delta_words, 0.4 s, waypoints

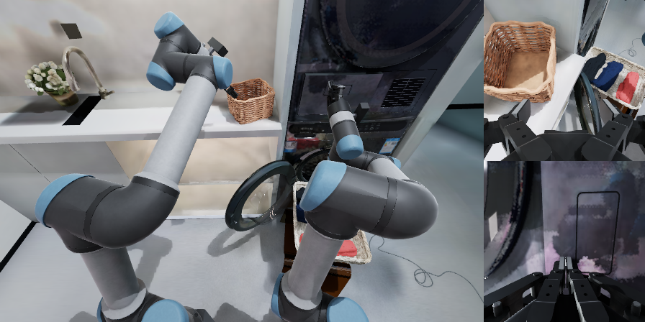R 327 418 781, 0 -25 97, 0 97 25, 1. L -57 400 741, 52 81 26, 44 0 -90, 85. Camera 723, -3 72 69, 100 3 0

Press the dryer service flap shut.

R left 1 up 2 away 6 tipaway 0 close 1 L right 0 tipaway 0 open 1
